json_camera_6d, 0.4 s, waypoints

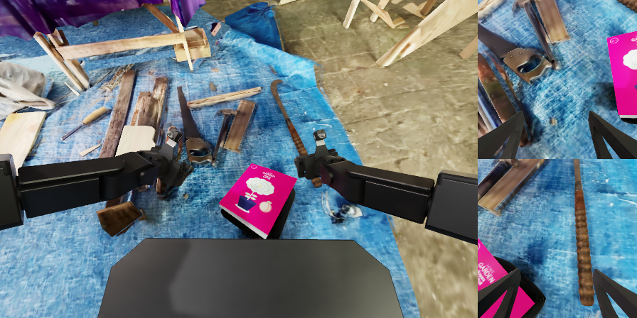R 227 0 701, -17 -22 96, 97 -21 12, 79. L -171 16 637, 35 -4 94, 82 49 -28, 69. Base. Camera 769, 0 -50 -87
{"right": {"position": [0.227, 0.000, 0.701], "rotation": [-0.176, -0.953, -0.247, 0.970, -0.210, 0.120], "gripper": 0.079}, "left": {"position": [-0.171, 0.016, 0.637], "rotation": [0.452, -0.869, -0.202, 0.822, 0.493, -0.285], "gripper": 0.069}, "base": [0.000, 0.000, 0.000]}

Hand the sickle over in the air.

{"right": {"position": [0.227, 0.000, 0.701], "rotation": [-0.175, -0.953, -0.247, 0.971, -0.209, 0.120], "gripper": 0.080}, "left": {"position": [-0.171, 0.016, 0.637], "rotation": [0.451, -0.870, -0.201, 0.823, 0.493, -0.284], "gripper": 0.070}, "base": [0.000, -0.020, 0.000]}
